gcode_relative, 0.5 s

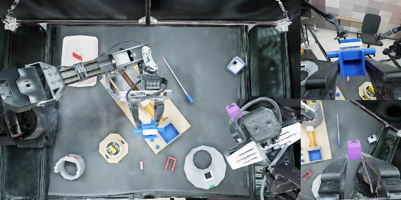R 11 -215 371, 62 12 -78, 47 -85 24, 23. L -15 5 264, -100 -4 -3, -5 98 21, 40. Camera 7 6 846, 10 -2 -99, 0 -100 2

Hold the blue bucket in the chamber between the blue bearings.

T1 G91 G1 X-27.9 Y80.6 Z-37.1 A-14.1 B10.9 C30.9 S0.0
T2 G91 G1 X-1.0 Y-0.1 Z0.5 A0.2 B0.2 C-0.1 S0.0
